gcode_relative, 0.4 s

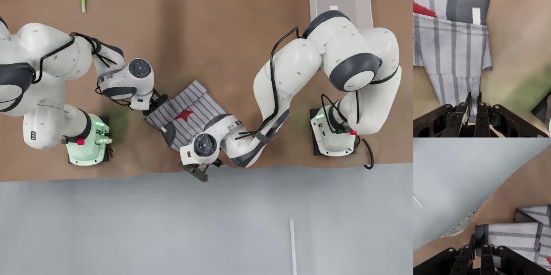R -140 17 76, 2 0 -100, 59 81 1, 12. L 103 283 44, -4 19 -98, -66 73 17, 12. Camera -287 13 1303, 18 0 -98, -4 -100 -1

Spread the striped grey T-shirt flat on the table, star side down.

T1 G91 G1 X-1.0 Y-1.4 Z0.2 A0.3 B-0.3 C0.0 S0.2
T2 G91 G1 X4.0 Y1.3 Z2.4 A0.2 B0.0 C0.0 S0.0
